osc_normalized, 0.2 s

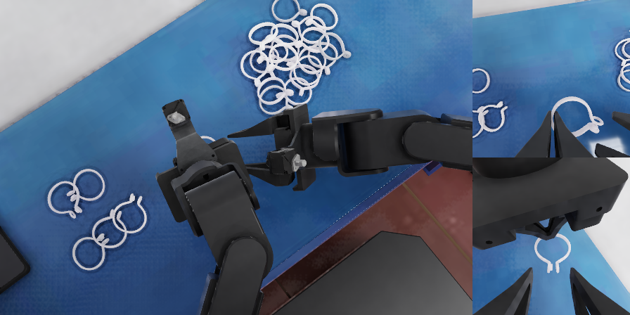R 505 6 91, 57 72 -39, 81 -42 41, 40. L 530 64 89, 55 -11 -83, -20 -98 0, 3. Base. Camera 328 142 885, 21 -15 -97, -59 -80 0

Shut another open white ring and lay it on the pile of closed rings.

[0.027, 0.018, -0.020, -0.002, 0.009, -0.003, 0.19, 0.000, 0.000, 0.000, 0.000, 0.000, 0.000, 1.00, 0.000, 0.000, 0.000]
